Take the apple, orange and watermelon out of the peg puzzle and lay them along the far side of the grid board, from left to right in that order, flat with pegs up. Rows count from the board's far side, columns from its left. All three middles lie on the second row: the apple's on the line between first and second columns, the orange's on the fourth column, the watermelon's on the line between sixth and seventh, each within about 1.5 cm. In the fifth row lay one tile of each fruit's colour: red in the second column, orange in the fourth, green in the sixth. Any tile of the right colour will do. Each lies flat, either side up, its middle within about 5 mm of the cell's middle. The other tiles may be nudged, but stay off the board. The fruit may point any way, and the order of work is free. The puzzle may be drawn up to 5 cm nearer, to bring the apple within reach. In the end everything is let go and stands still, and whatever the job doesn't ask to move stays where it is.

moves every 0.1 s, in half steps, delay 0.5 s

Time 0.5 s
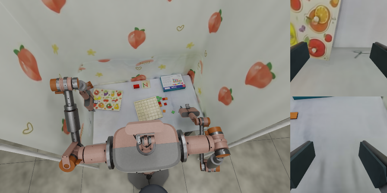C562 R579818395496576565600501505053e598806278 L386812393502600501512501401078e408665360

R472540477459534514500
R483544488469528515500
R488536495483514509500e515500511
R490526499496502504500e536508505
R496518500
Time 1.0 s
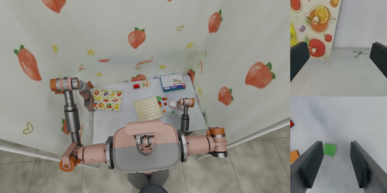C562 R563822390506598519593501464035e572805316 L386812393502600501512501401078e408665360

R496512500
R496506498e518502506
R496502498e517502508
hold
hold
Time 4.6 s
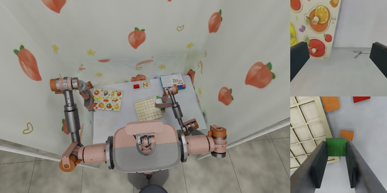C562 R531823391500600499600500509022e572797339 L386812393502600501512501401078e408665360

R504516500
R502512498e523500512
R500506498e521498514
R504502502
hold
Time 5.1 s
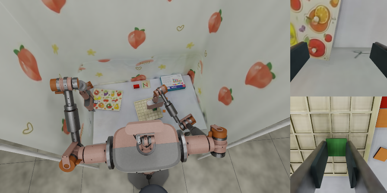C562 R516828393500600500596500527022e569793344 L386812393502600501512501401078e408665360

hold
hold
hold
R502508500
R502516498
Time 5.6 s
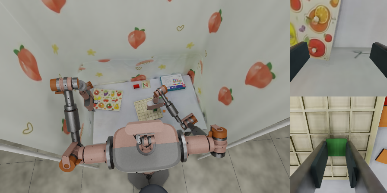C562 R517830392500600500596500527022e572793345 L386812393502600501512501401078e408665360

R502514498
R502512498e519500510
R502506500e519498514
R504502500
hold
hold
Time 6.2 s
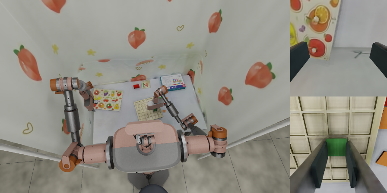C562 R517831393500600500596500527022e573794345 L386812393502600501512501401078e408665360

hold
R500500500500500500512
R500500500500500500512
R500496500
R500492500e511492517
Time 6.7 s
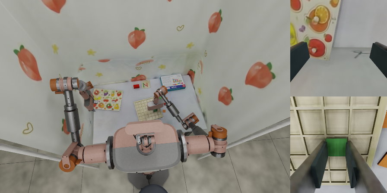C562 R517833392500600500596500527022e575794346 L386812393502600501512501401078e408665360

R511468509e518484530
R523446518
R562454546
R600472569
R610496572500506500500
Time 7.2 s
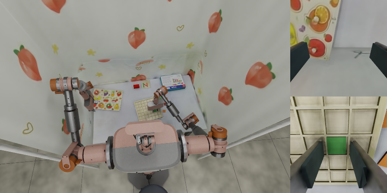C562 R517833392500600499596500527034e576793347 L386812393502600501512501401078e408665360

R599512565
R565526542
R536534523
R511530509
R502526502
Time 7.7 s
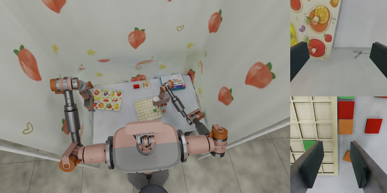C562 R531824402500600500596500528034e584790354 L386812393502600501512501401078e408665360

R498518500
R498512500
R498506500
hold
hold
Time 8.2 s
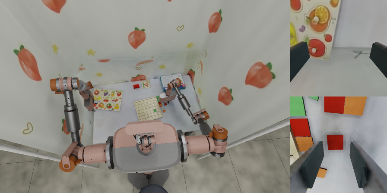C562 R543830410499600500597501526034e593790355 L386812393502600501512501401078e408665360

hold
R498508498502498500500
R498518498
R498518496
R498512498
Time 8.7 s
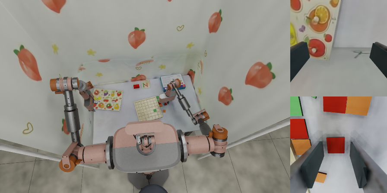C562 R542832410499600499597501526034e594791354 L386812393502600501512501401078e408665360

R500506500500500498486
R500502500500498500486
R498502500500498500494
hold
hold
hold
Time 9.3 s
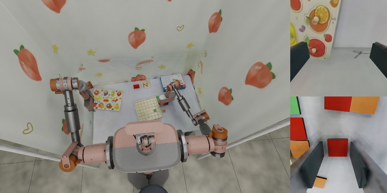C562 R542835409499600501596500526030e594792353 L386812393502600501512501401078e408665360

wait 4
R496476498
R494450495
R458440480
R421436467
R393460455
R384484450
R380496446
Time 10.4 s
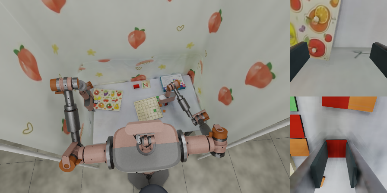C562 R542833408501600500596499527023e592791354 L386812393502600501512501401078e408665360

R382498446
R382500446
R382502446e428476494
R403508456e448476500
R427514466
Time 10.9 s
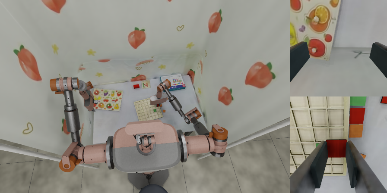C562 R520823399500600500596500527023e577788355 L386812393502600501512501401078e408665360

R454520478
R475524488
R491522493e511496513
R500520496e520496520
R506514503
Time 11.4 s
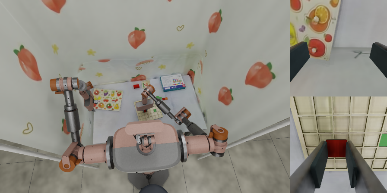C562 R493824387500600500596500527022e560784352 L386812393502600501512501401078e408665360

R504510502
R500504500
Re505496508
Re505496508
hold
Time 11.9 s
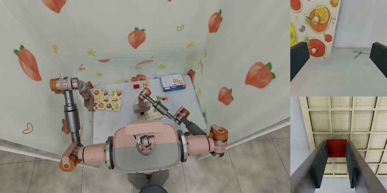C562 R488829384500600500596500528022e559783352 L386812393502600501512501401078e408665360

hold
hold
hold
R504508502
R506518505
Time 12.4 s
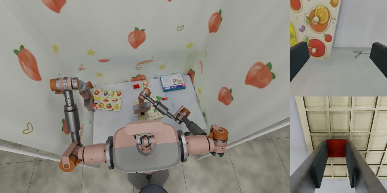C562 R489830384500600500596500528022e560783353 L386812393502600501512501401078e408665360

R504516502
R504512500
R502506498e513494513
Re511494515
hold
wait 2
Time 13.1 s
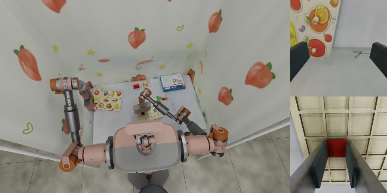C562 R489832385500600500596500527022e561784354 L386812393502600501512501401078e408665360

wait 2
R500500500500500500511
R500500502500500500511
R500496500
R500492500
R508472501500514500500e509488517
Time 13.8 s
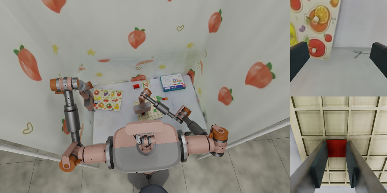C562 R490833384500600500596500528022e562783355 L386812393502600501512501401078e408665360

R516454503500528500500e510486521
R541458510500554500500
R563472509500578500500
R577486511500586500500
R579494511500586502500
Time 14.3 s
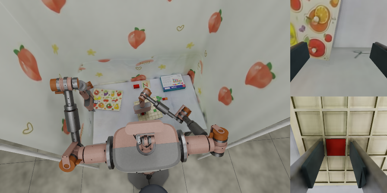C562 R490832385500600500597500525033e563783355 L386812393502600501512501401078e408665360

R579498511500586502500
R579500511500588500500
R580500509500588500500e540526477
R580500509500586500500e540524477
R581504511500584500500
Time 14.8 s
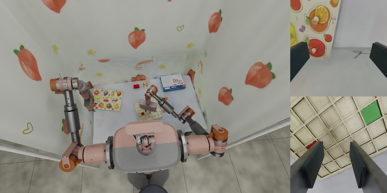C562 R504824387500600500594500465033e569786355 L386812393502600501512501401078e408665360

R579506511500586502500
R574514508498572502500
R570522508498554500500
R544530506500528500500
R520534502500508500500
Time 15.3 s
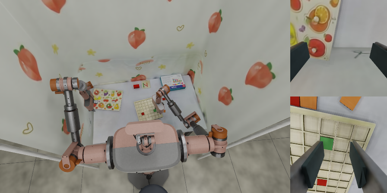C562 R524824389500600500539500408033e578793348 L386812393502600501512501401078e408665360

R506528499
R500520498e514502499
R498514498e514500503
R498512498
R500504500
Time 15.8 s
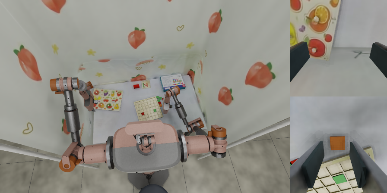C562 R539829392500600500491500400033e584799340 L386812393502600501512501401078e408665360

hold
hold
hold
R498508500500498500500
R498514502
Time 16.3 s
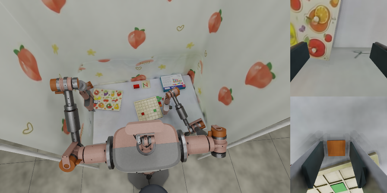C562 R539833391500600500491500400033e586800339 L386812393502600501512501401078e408665360

R498512502
R500510500
R500506500500498500487
R500502500500498500487
R500500500500500500494
hold
Re508498505
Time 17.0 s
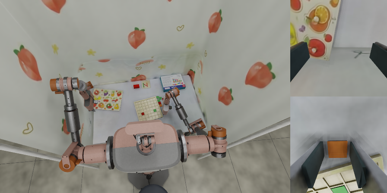C562 R539834392500600500491500400033e587800339 L386812393502600501512501401078e408665360

Re508498505
hold
hold
hold
R496474500500494500500
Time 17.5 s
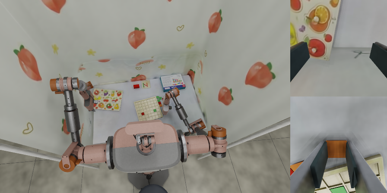C562 R538835392499600500492500400023e587800339 L386812393502600501512501401078e408665360

R490446499500490500500
R446436497500480500500
R406438496500470502500
R378464492500466502500
R370486491502466500500
R386504490502472500500
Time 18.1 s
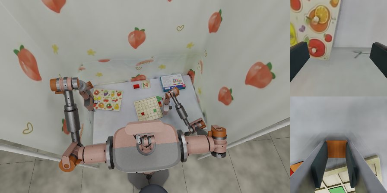C562 R539833391501600499494499400022e586799341 L386812393502600501512501401078e408665360

R407510490500478500500
R442520493500488500500e481482516
R466524497e501490516
R490524499
R500520500
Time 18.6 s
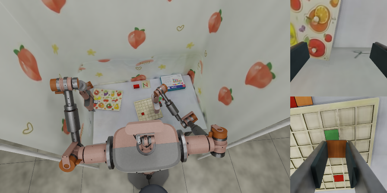C562 R514823390499600500521500402022e572791348 L386812393502600501512501401078e408665360

R504512500
R504510500e517496515
R500506500e515494517
R502502502
hold
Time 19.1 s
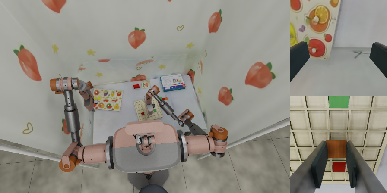C562 R503828389499600501528501404022e566788350 L386812393502600501512501401078e408665360

hold
hold
R502506500
R504514500500502500500
R504514500
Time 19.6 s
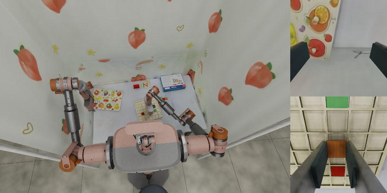C562 R503830389499600500529501404022e569788352 L386812393502600501512501401078e408665360

R504512498
R502506498e513494513
Re511492515
hold
hold
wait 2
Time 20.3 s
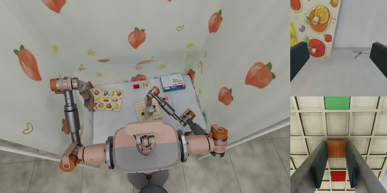C562 R504833389499600500527500404022e570789351 L386812393502600501512501401078e408665360

hold
R500500500500500500512
R500500502500500500512
R500496502
R500492500
R506472495e512486521
R515454491e516484527
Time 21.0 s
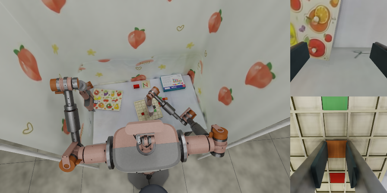C562 R504833389500600500528500404026e571788353 L386812393502600501512501401078e408665360

R536460481509476489500
R553474468520456480500
R559486463524448476500
R562494461524446474500
R564498461524446474500
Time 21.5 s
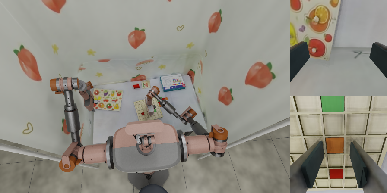C562 R505829388499600500527500404034e573787355 L386812393502600501512501401078e408665360

R564500461524446476500
R564500461524446476500
R564500461524444474500e544520482
R555500467520450478500e539528471
R547502466517462483500
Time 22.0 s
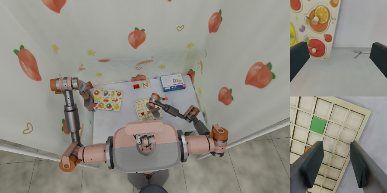C562 R518824379514597519563506423034e581787358 L386812393502600501512501401078e408665360

R526502480511480491500
R509502493502494496500e507508491
Re501508490
hold
hold
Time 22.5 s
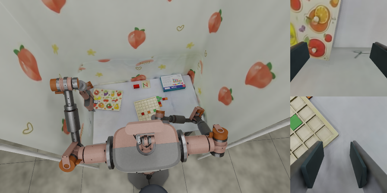C562 R533823370517587546592502461034e592789357 L386812393502600501512501401078e408665360

hold
L502502504502496500500e500500500
L505504514506488501500e504504502
L510508529510476499500e508508505
L514514543516462497500e511512507
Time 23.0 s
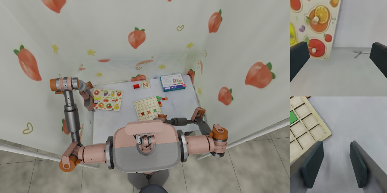C562 R535824369517585550595500467034e594790356 L386812393502600501512501401078e408666360

L515516556520450498500e513514507
L513516563524442498500e517516508
L508514567526434496500e519520510
L502514566529426494500e521522510
L495512564531420493500e523524510
L487510553531416493500e525526510
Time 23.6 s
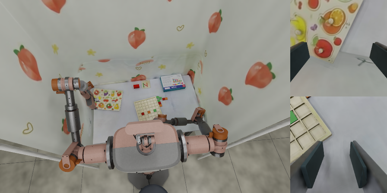C562 R535824369517585550594500467034e594790355 L387814400501599511535510407078e409667361

L480508544531412491500e525526510
L475510530531412491500e525528510
L469510515531410493500e523528508
L466508499531410493500e523526508
L467508485529416494500e522526506
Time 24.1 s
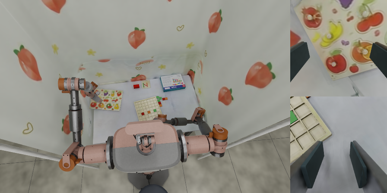C562 R535824369517585549594500467034e594790355 L387817417490593534585526454078e414672363

L472510472527424494500e522524506
L475510464524428496500e520524504
L479510460520438498500e520522504
L486510459518444498500e516518503
L489508463514456499500e512514501
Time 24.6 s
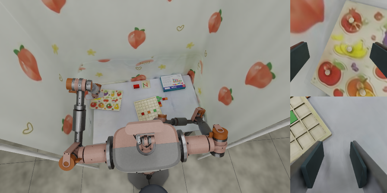C562 R535824369517585549594500467034e594790355 L379818422464583542590519539078e420679365

L494506471510468499500e510510501
L498504482504482500500e506506501
L501502492502494500500e502502500
hold
hold
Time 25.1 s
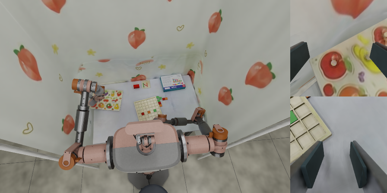C562 R535824369517585549594500467034e594790355 L373820413444577531553503585078e425684367

hold
hold
L502518500500500500460
L504536498500500500460
L502544498498500500470e472536518
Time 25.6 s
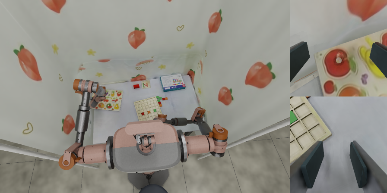C562 R535824369517585549594500467034e594790355 L372821410441576528542500591078e426685367

L500544500498500500487e458536518
L500536498500500500494
L500526498
L500512500500500500475e459510509
L500504500500500500475e443500509
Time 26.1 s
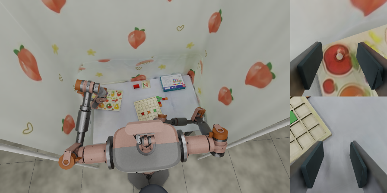C562 R535824369517585549594500467034e594790355 L373825410441576528543500590040e426689368

L502502500500500498492
hold
hold
hold
hold
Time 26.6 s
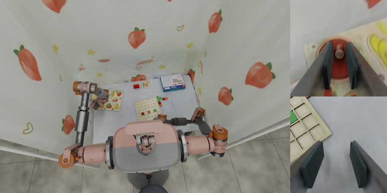C562 R535824369517585549594500467034e594790355 L373831410441576528543501590012e420694371

L502472500
L502444500
L548434500500518500500e490436481
L592438500500534500500e510438477
L625464497500544500500
L635486498500548500500
L637498494498550502500e539498489
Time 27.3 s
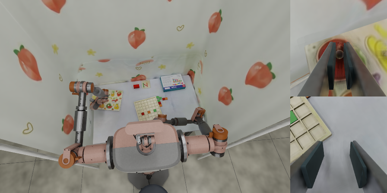C562 R535824369517585549594500467034e594790355 L373830410441576528543500590009e416693371

L637500494500548500500e516504495
L639502494500546498500
L637500494500548500500
L637500494500548500500e516512499
L637500494500548500500e491520509
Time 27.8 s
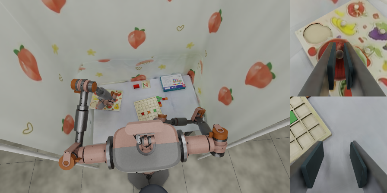C562 R535824369517585549594500467034e594790355 L399819410453576545569500572009e424681365

L637502494498546498500
L637502494498546498500
L637500494500546500500e489534515
L637502492500546498500e482542519
L617514492500530496500
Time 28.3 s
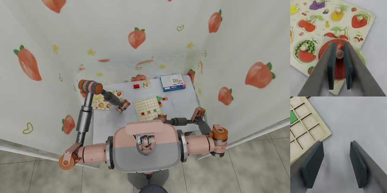C562 R535824369517585549594500467034e594790355 L434819409475576561593501537009e431683364

L595524496500518498500
L558532497500508500500e488570519
L532536497e480570518
L512530497
L504524498
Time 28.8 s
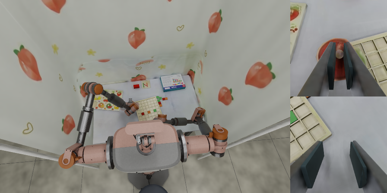C562 R535824369517585549594500467034e594790355 L468820407501576565600501497009e429691367

L500516500e467542513
L500510500e455548514
L498506500
hold
hold
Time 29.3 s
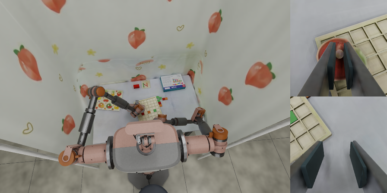C562 R535824369517585549594500467034e594790355 L480827406505576564600501491009e428704370

hold
L504508500
L508514499
L504510498500500500521e473542506
L502504498500502500521e457548508
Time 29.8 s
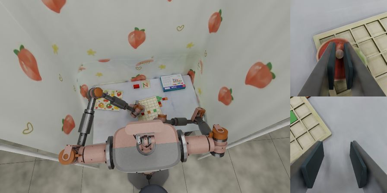C562 R535824369517585549594500467034e594790355 L479829406505576564600501491009e422711372

L498504498498498498508
hold
hold
hold
hold
L498468500
